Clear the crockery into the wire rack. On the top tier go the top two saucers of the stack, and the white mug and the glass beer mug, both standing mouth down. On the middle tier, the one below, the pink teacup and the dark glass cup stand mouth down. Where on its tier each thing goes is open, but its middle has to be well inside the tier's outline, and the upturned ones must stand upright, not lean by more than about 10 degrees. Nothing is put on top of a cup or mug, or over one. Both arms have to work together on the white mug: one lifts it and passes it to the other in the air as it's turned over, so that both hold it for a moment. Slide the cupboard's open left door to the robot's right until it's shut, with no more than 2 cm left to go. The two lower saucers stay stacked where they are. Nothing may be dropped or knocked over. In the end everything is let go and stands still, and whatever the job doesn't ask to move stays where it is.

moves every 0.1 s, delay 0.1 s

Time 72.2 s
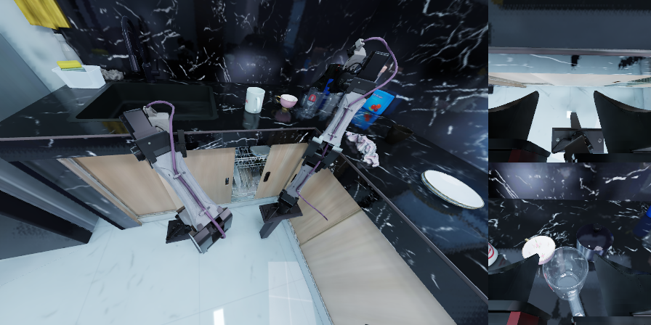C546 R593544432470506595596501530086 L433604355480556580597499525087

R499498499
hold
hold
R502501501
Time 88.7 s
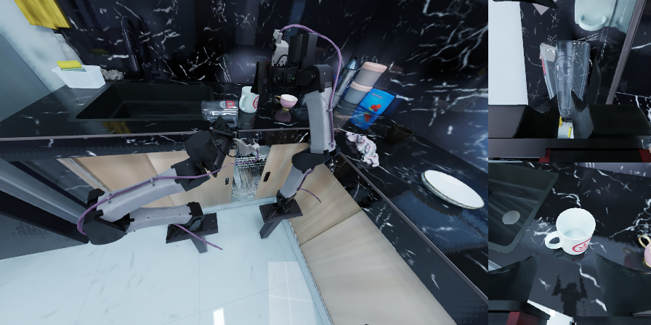C546 R518554413451533581586502551087 L481569363525477594506597523014

R513531531492513494500 L528527465494509513490
R515521524495513496500 L544534469494512512490
R517514520497513497500 L547540475494511509490
R517512519497512498500 L548544478495510506490
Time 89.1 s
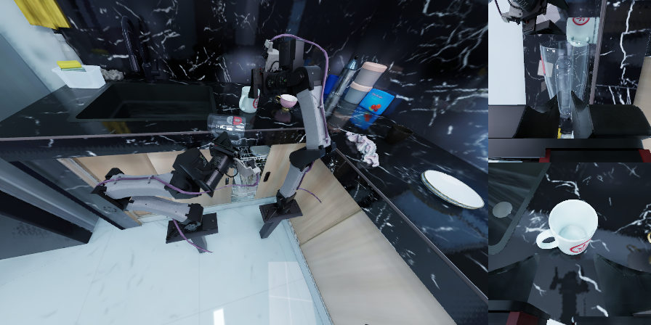C546 R517559416453538580586501550087 L494578352542485590501599516014

R517511519498512498500 L547552483494509503490
R517511518498512498500 L547558486493510500490
R513510515498511498500 L545564493492510498490
R511504511499509499500 L545567497490510496490
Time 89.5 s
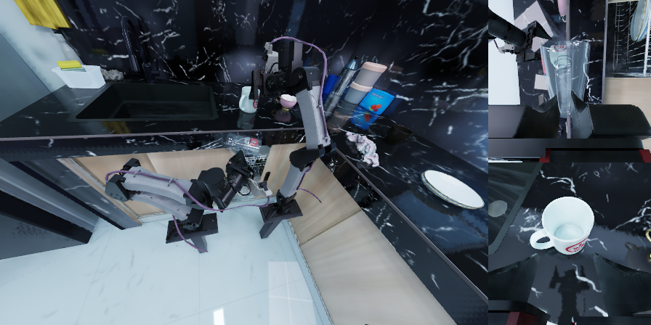C546 R519562418457541581588501547087 L509596347550492586497599511014

R508502508500507500500 L542568507489510496490
R506500505500505500500 L537568517488508497490
R503499501 L526556532488504496490
R502498500 L520546541488502496490
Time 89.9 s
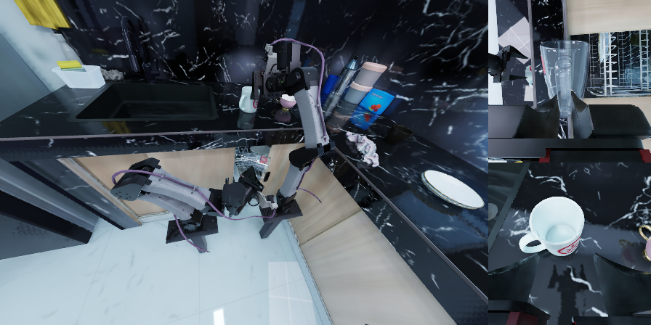C546 R521563421462541583591500541087 L521619352556502583494600502014

L510526547491500496490
R500498499 L503511548494498496490
R500498499 L499498544496497495490
R500498499 L498489541497496494490
